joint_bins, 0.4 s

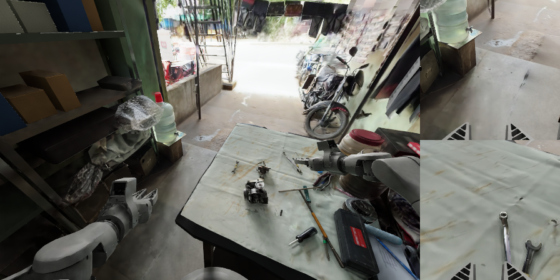R joints -51 -48 9 -94 36 -48 19, 637 -449 84, 75 14 -65, 18 -98 -1, 23. L joints 95 0 -3 -169 -1 70 -2, 398 242 157, 81 1 -59, 1 -100 0, 30. Base. Camera 53 26 649, 81 -1 -59, -1 -100 0

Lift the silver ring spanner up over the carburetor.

152 117 101 166 117 138 151 56 128 128 128 128 128 128 128 65 128 128 128
